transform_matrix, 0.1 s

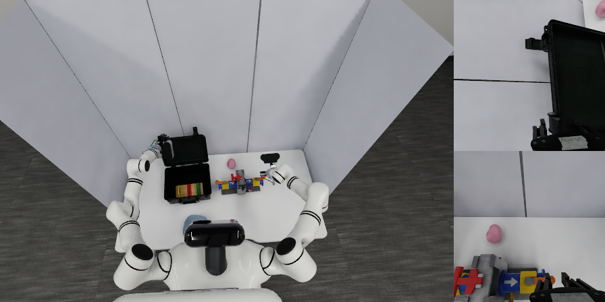R 523 -274 171, 50 3 -86, 7 -100 0, 25. L 674 290 324, 83 -11 -55, -55 -6 -83, 43. Camera -125 -44 1376, 56 -1 -83, -4 -100 -2
right matrix: 0.863 0.068 0.501 0.523 0.059 -0.998 0.035 -0.274 0.502 0.000 -0.865 0.171; gripper: 0.025
left matrix: -0.064 -0.554 0.830 0.674 -0.992 -0.055 -0.113 0.290 0.108 -0.831 -0.546 0.324; gripper: 0.043

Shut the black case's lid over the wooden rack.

right matrix: 0.863 0.068 0.501 0.523 0.058 -0.998 0.035 -0.274 0.502 -0.001 -0.865 0.171; gripper: 0.026
left matrix: -0.065 -0.555 0.829 0.675 -0.991 -0.059 -0.117 0.288 0.114 -0.830 -0.546 0.323; gripper: 0.039
